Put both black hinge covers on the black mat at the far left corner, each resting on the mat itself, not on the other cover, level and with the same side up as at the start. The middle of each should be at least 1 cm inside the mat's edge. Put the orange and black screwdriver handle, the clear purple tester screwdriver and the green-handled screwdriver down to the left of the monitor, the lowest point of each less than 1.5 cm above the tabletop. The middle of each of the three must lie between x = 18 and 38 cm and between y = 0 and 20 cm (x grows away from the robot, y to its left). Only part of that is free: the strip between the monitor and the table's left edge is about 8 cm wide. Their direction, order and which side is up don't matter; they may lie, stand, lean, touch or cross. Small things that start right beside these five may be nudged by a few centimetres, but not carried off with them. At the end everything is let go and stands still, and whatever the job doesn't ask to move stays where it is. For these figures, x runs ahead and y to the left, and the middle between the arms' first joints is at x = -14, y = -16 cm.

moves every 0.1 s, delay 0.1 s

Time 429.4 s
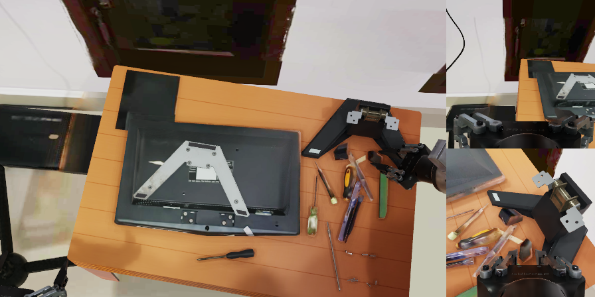C573 R580783330457582539557492582029e595729212 L422738276513559580599496487104e450699134

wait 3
R500501500
R500502500
R499503500e512494495
R499504500e516493495
R502505498
R501504499
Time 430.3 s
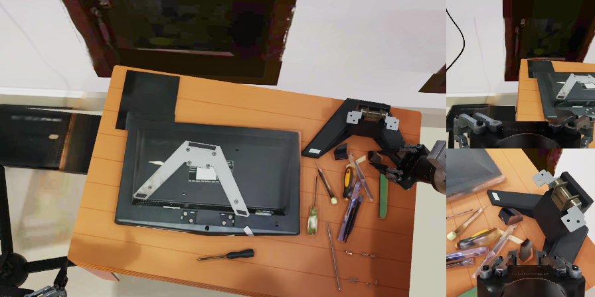C573 R579783330457581539557491581029e599727211 L422738276513559580599496487104e450699134

R500500500
hold
hold
hold
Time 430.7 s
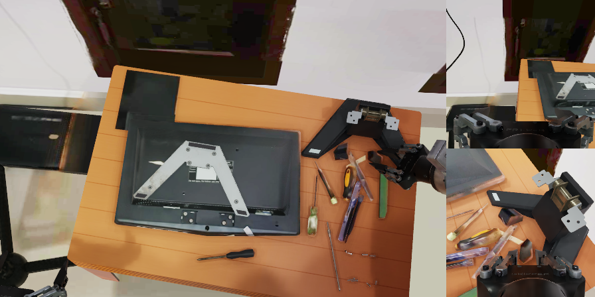C573 R579783330457582539557492582029e599727211 L422738276513559580599496487104e450699134

hold
R500501500
R500502500
R501502500501500500494
R501502500501500500494e505497497
R500502499500501500489e506497498
R501502499499500500490
R501501499500500500493
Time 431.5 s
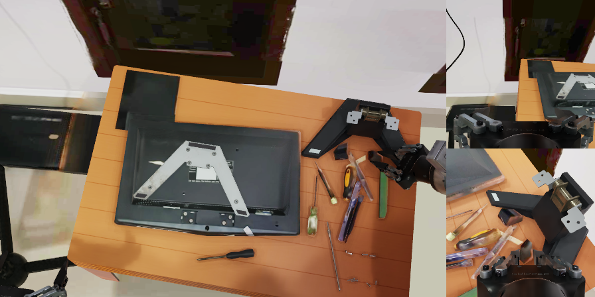C573 R579783330457581539557491581021e600726211 L422738276513559580599496487104e450699134

R501501500500500500495
R501501499500500500495
R501501499500500500495
R501497500500500500504
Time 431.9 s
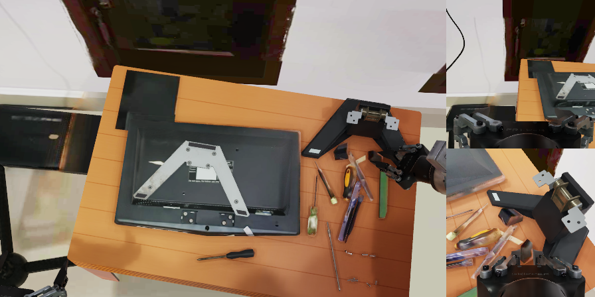C573 R579783330457581539557491582020e600726211 L422738276513559580599496487104e450699134

R500492500
R499478500
R499465501e520489500
R500473504e518491500
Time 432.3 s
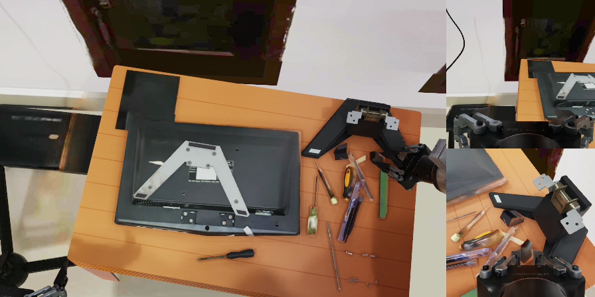C573 R579779329457582538558492581020e602726211 L422738276513559580599496487104e450699134

R499490502
R496498500
R497497501
R497497501
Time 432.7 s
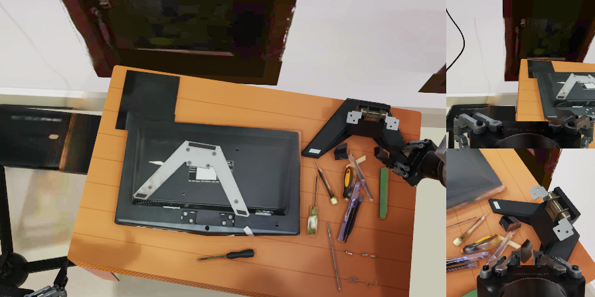C573 R580775330457582539557491581020e606723211 L422738276513559580599496487104e450699134

R498498501
R499498501
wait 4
R487496501500499500500
R475493503500498500500
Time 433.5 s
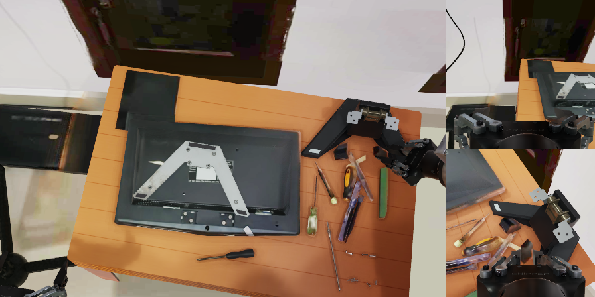C573 R579774330457581539557491582020e606724211 L422738276513559580599496487104e450699134

R467490504500496500500
R466490505500496500500e504498510
R465490506500496500500e504498511
R466492506500496499500
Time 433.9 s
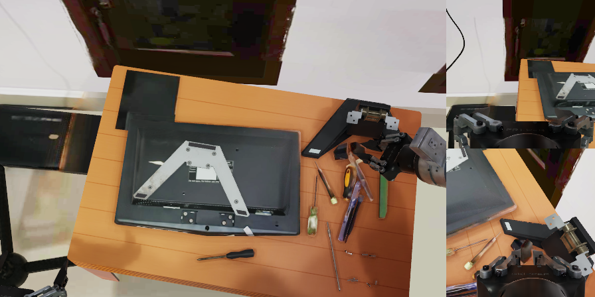C573 R565771331455581537553492584020e605724214 L422738276513559580599496487104e450699134

R467491506501496500500
R466492507500496501500
R466493508500497500500
R466493508500497500500
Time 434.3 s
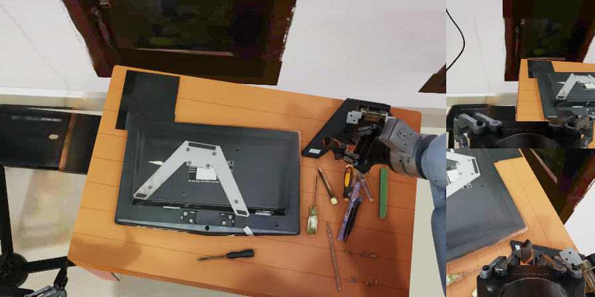C573 R552767333453581534549492587020e604725220 L422738276513559580599496487104e450699134

R465494508500496500500
R466494510500496500500
R466495510
R467497511500497500500
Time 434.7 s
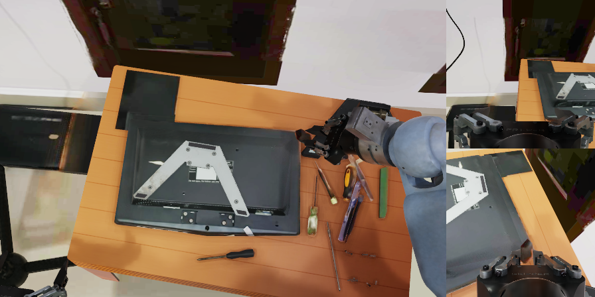C573 R537765336451581532544492589020e599726228 L422738276513559580599496487104e450699134

R466498512500496500500
R469498512
R467498513500497500500
R466499514500497501500
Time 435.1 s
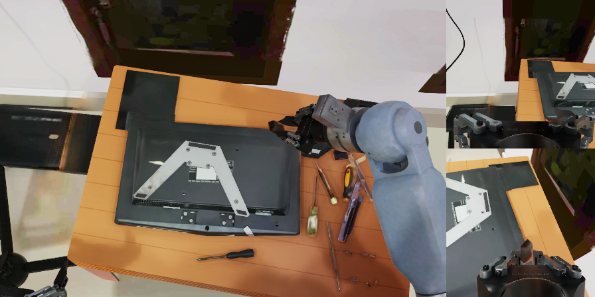C573 R524763341450582530540491591020e590729236 L422738276513559580599496487104e450699134

R469501515500497500500
R469502514500497500500
R468502514500497500500
R468502514499497499500
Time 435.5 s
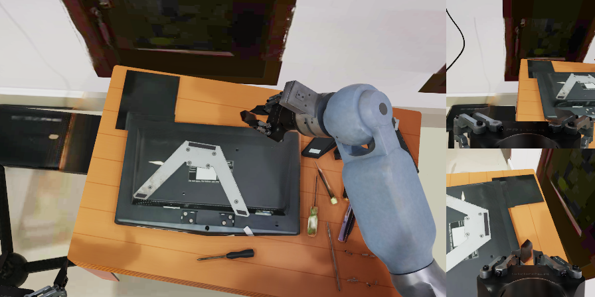C573 R510763346448581528536491593020e582728245 L422738276513559580599496487104e450699134

R468503514499497499500
R467502513500497500500
R469504512500497500500e488493521
R468504512500497500500e489491522
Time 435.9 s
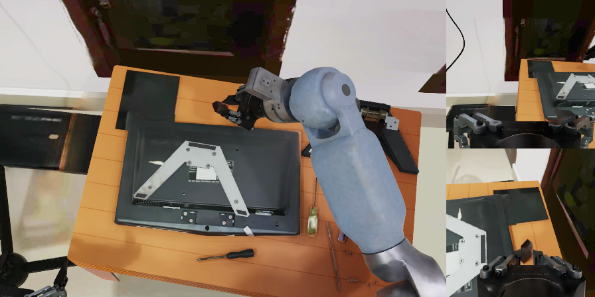C573 R496764351447581525531491595020e573727253 L422738276513559580599496487104e450699134

R469505513500497499500
R467505511499496500500
R468505512499496500500
R468505512499497499500
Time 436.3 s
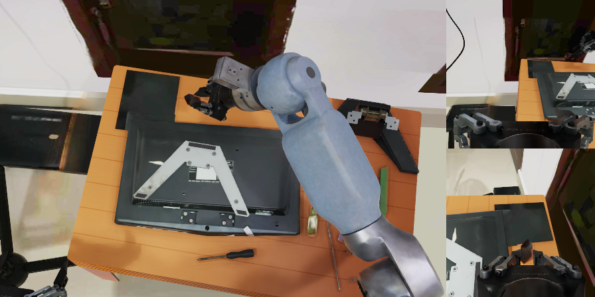C573 R482765355446581522526491596020e566723261 L422738276513559580599496487104e450699134

R468505510499497499500e485487521
R468506510500497500500e486486520
R470509512500497499500
R468509509499497499500
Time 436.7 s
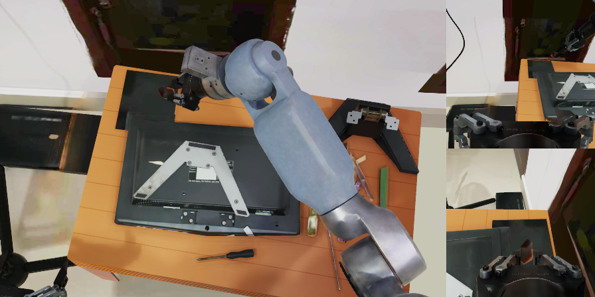C573 R468766360445581520521491597020e559718269 L422738276513559580599496487104e450699134

R471515509499498500500
R478521508500498499500
R491519504
R496518503
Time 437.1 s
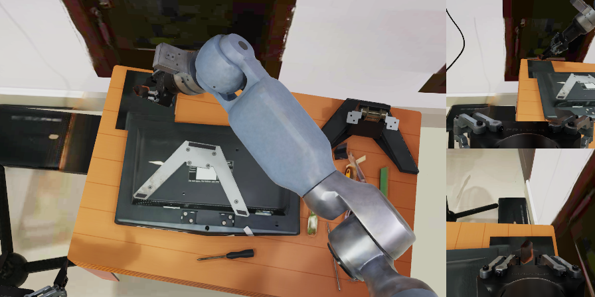C573 R456771362444581517518491598020e554711277 L422738276513559580599496487104e450699134

R494518503
R496519502
R498515503
R499512503
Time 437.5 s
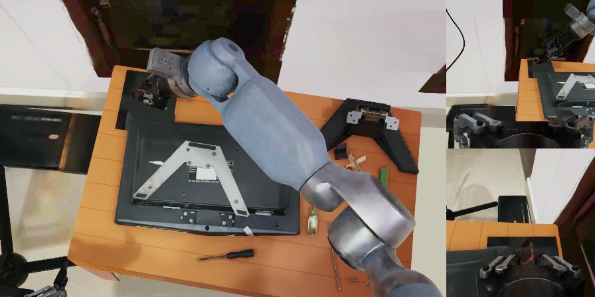C573 R453777363444581517518491598020e553708280 L422738276513559580599496487104e450699134

R499511502
R499508502
R500507502
R500507502
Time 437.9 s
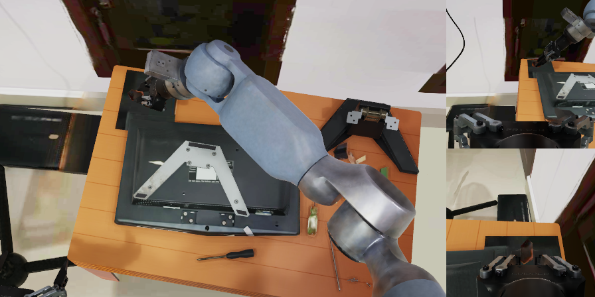C573 R452780364445581517518491598020e553705283 L422738276513559580599496487104e450699134

R501508501
R501507501
R501504501500500499514
R501502502500500499509
